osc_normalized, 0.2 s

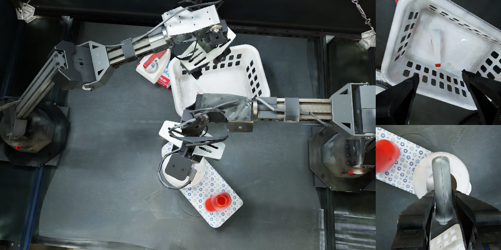R -67 -3 161, -31 12 -94, 32 95 2, 18. L 180 -36 178, 2 1 -100, 70 -72 0, 61. Camera -211 -6 956, 28 1 -96, 8 -100 1

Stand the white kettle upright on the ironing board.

[-0.002, 0.001, -0.016, 0.003, -0.002, -0.003, 1.00, 0.000, 0.000, 0.000, 0.000, 0.000, 0.000, -0.99]
